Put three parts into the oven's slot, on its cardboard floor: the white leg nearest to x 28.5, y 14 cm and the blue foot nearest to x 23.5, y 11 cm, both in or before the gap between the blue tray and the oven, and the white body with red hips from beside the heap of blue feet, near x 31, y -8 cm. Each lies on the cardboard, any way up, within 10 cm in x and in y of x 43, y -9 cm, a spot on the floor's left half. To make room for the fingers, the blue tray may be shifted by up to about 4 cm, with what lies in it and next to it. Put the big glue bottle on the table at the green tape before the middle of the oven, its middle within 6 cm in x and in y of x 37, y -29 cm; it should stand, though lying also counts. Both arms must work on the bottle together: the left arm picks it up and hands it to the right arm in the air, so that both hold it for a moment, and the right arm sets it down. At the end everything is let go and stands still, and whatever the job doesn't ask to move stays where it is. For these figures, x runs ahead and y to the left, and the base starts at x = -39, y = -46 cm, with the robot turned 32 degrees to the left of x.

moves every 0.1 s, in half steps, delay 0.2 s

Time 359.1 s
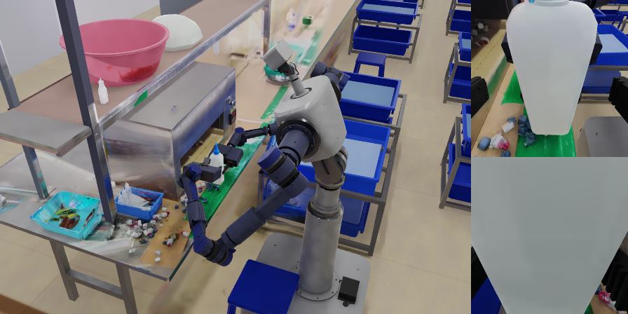C534 R476807673460522411409500541057e588789765 L469792656535533588593499463077e473774510 E500546

R524512614500514500490 L460526441481454497493
R525512615500516500490 L463528448480452500491
R524512616500516500490 L464526450483452501493
R526512613502516499490 L467526453482452503491
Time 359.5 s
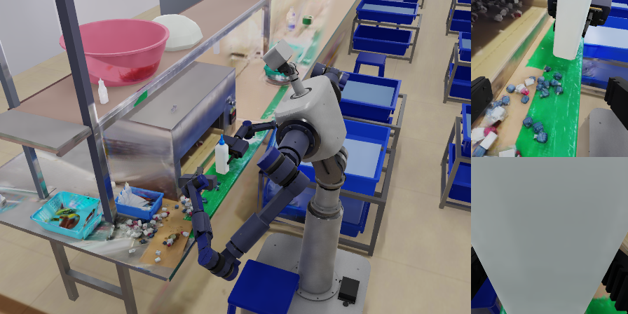C534 R481808697452522415413500549057e601787774 L459796641508544589600493495068e480772495 E500546

R526512613502516499490 L469526452481452501493
R522510604500514500490 L470524454482452499491
R520510594499512498490 L470526454481452497493
R516512569499510498490 L473522457484456498492
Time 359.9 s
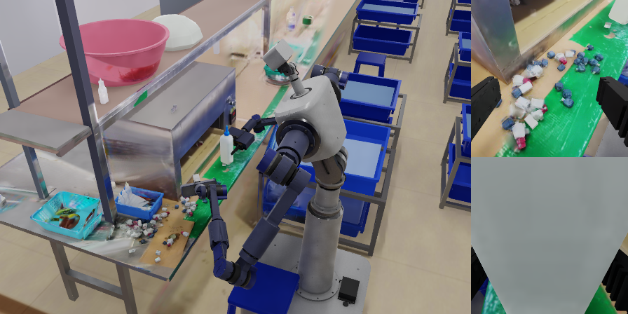C534 R486811721442523422419499559057e614784779 L451801631475556579594495533057e492779492 E500546

R512516549500506500490 L475520461484460498494
R507520527 L481516471488470498495
R502524514500502500490 L487510479493480499500
R500526506 L494506490496490500500
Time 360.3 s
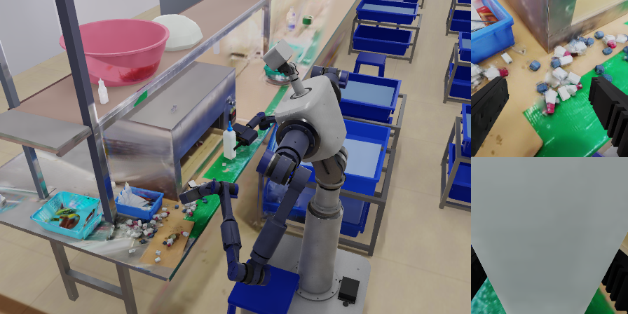C534 R489814733439523424422500563057e619783780 L445806622455565561580499560050e501788498 E500546

R501526502
R500528500
R500528500
R502514499
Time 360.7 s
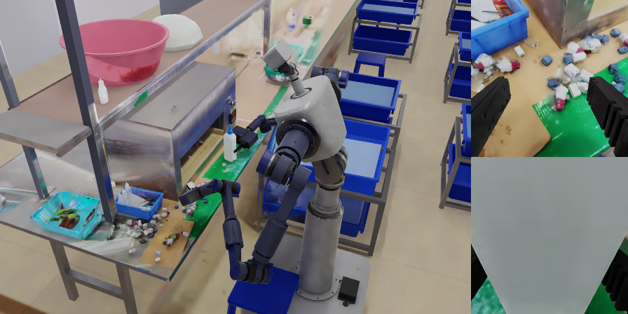C534 R489820734438523425423500563057e618784778 L444806621453566558577500563049e503789501 E500546

hold
hold
hold
R500502500500500500526 L490510506497510499500
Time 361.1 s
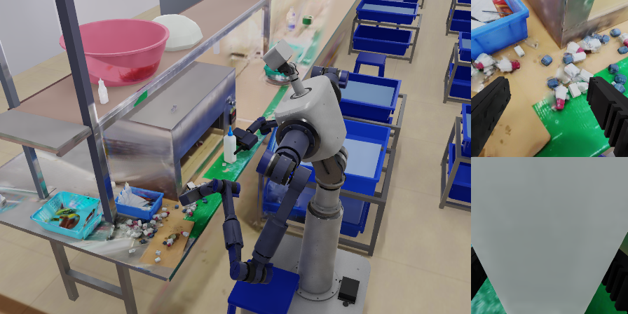C534 R489822734438523425423499563057e618785777 L444806621453566558577500563049e502789501 E500546

R500502500500500500526 L480522515495518498500
R500500500500500500519 L465532521494526496491
L459538526491532495491
R515498520 L451540529490536496490
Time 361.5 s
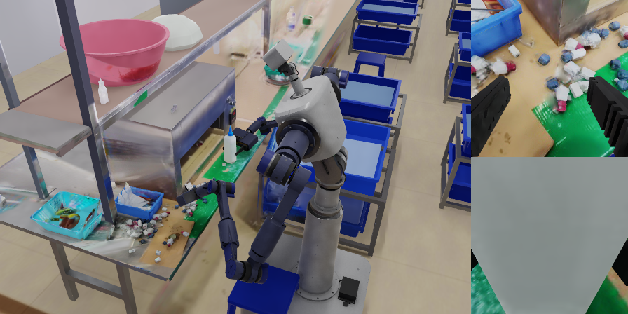C534 R489821734438523425423499563082e618785777 L441811624462569561585500552044e495785501 E500546

R529496538 L448544532490540496492
R548492554 L455542532494532496492
R561486563 L462538533494524496495
R564476556 L478532531497512497500
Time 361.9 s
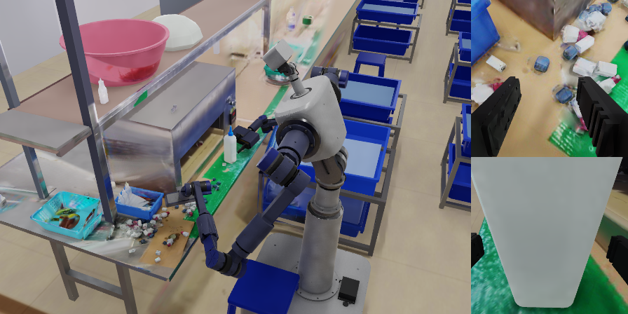C534 R495820741438522425423500563082e623783780 L431821630482575564596500527032e481779505 E500546

R562468546 L489524531
R550474531 L498516516
R537480521 L500502504
R520490511
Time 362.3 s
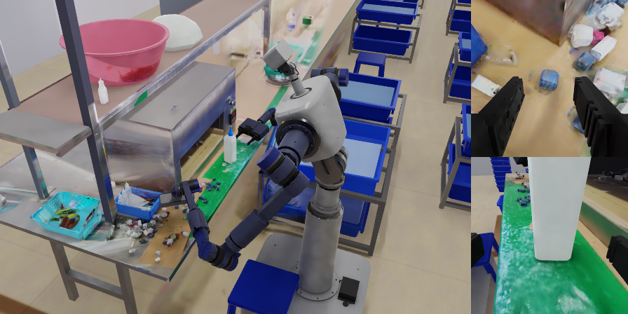C534 R507814751438522425423499564082e633777784 L429828636487576564598498521031e476777511 E500546

R505498502
hold
hold
hold
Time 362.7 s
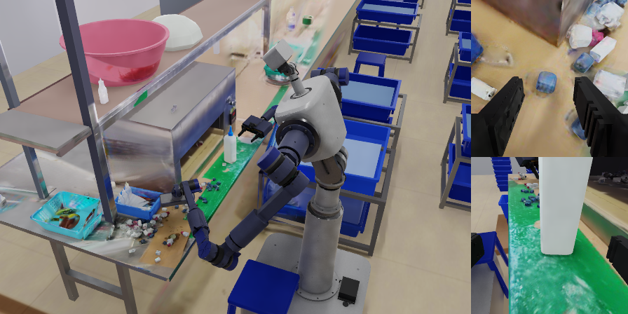C534 R510812753438523425423499563082e636775785 L429828636487576564598499521031e475777511 E500546

L497510503500508500500
L492520508500516500500
L492522512500510500500
L495522513500506500500
L498522512
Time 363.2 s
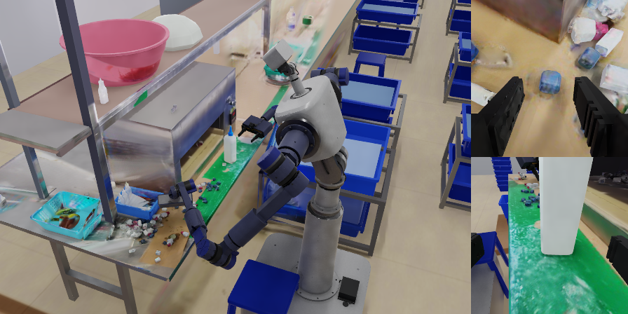C534 R510813753438523425423499563082e636775785 L427831637491576564599499514031e474777513 E500546

L498522512
L500514506500500500495
L501502502500500500495
L500500500500500500490
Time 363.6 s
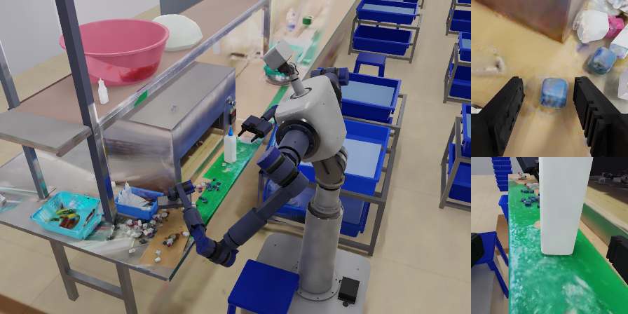C534 R510813753438523425423499563082e636775785 L427835640493576565599499512029e474777516 E500546

L500500500500500500490
L500500500500498500490
L500500500500498500490
L500500500500500500492
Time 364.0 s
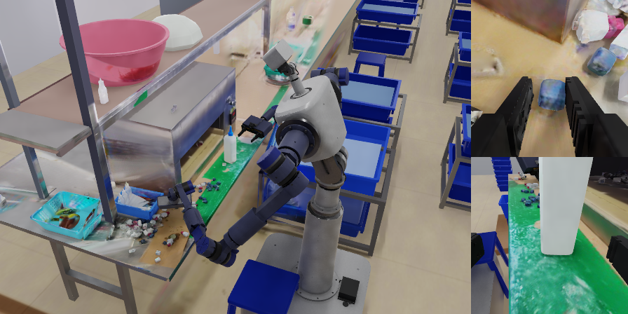C534 R510813753438523425423499563082e636775785 L427835639492576564599500512016e474778516 E500546

L500500500500500500493
L500500500500500500494
L500500500500500500495
L499500498500500500495
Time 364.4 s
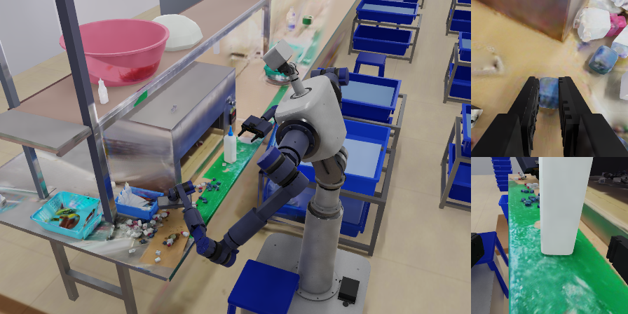C534 R510813753438523425423499563082e636775785 L427835639492576565599500512011e474778516 E500546

L500500500500500500505
hold
hold
hold
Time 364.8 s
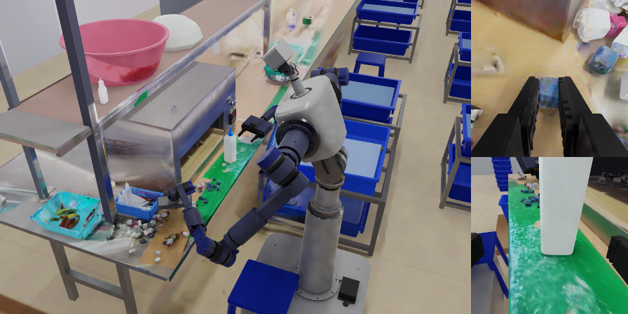C534 R510813753438523425423499563082e636775785 L427835639492576565599500512011e474778515 E500546

L502478488
L503456475
L505448459
L510448446
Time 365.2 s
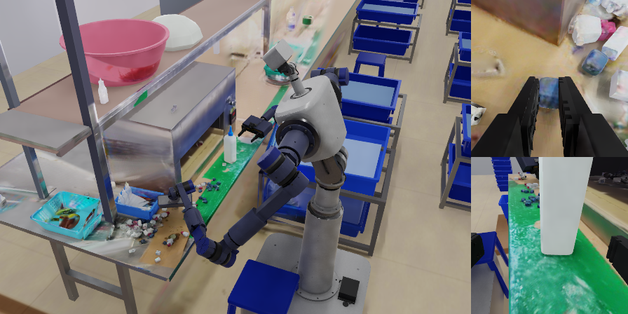C534 R510813753438523425423499563082e636775785 L428830637492576565599500512011e474777513 E500546

L521452474500488500500
L535456505502476499500
L542474558503472503500
L541492602503466503500
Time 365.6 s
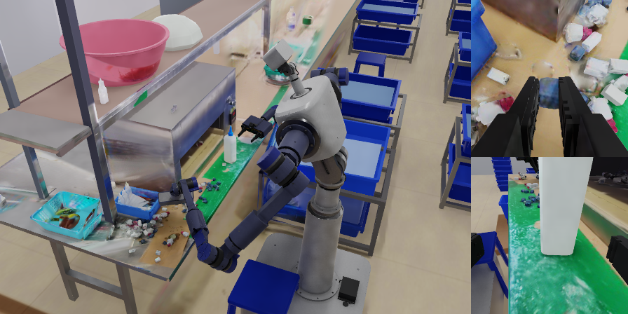C534 R510813752438523425423499563082e636775785 L432819632486575564598499522011e477778510 E500546

L545494620503466503500
L543494619503466503500
L543494619503464503500
L543492619503464503500
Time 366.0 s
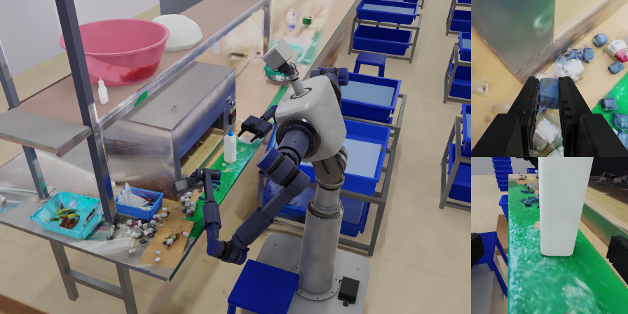C534 R509813752438523425422499563082e635775785 L440817655467574559587500549011e485787531 E500546

L544492621503466503500
L539492620503466503500
L505492615503476501500
L472492609503486501500
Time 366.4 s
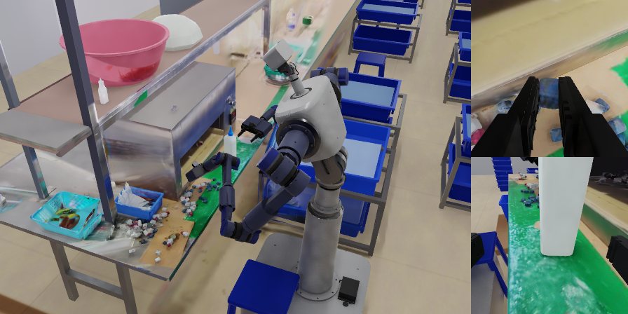C534 R509813752438523425423499563082e636775785 L448818679451572548570500572011e494790560 E500546

L454492582503492501500
L454494560
L463504537
L477512523
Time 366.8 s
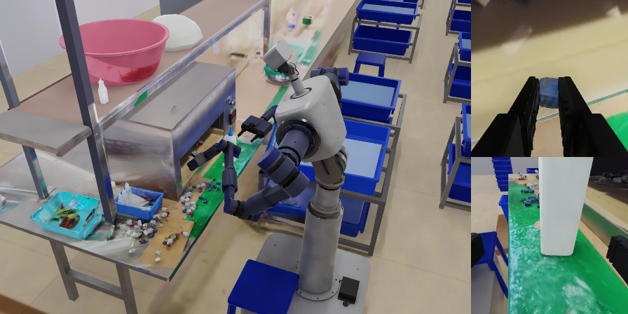C534 R510813752438523425423499563082e636775785 L440817698447572545565500576011e496784579 E500546

L488520512
L493522505
L498514501500500500519
L500504500500500500519
